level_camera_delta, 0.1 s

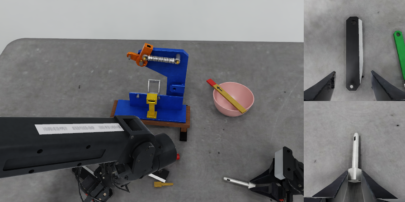R 247 604 274, -67 71 22, 31 1 95, 16. L -112 567 271, -42 87 26, 59 4 81, 45. Camera 618, 0 74 67, 100 0 0

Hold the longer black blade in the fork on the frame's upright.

R500500500500500500484 L494514504503500499501
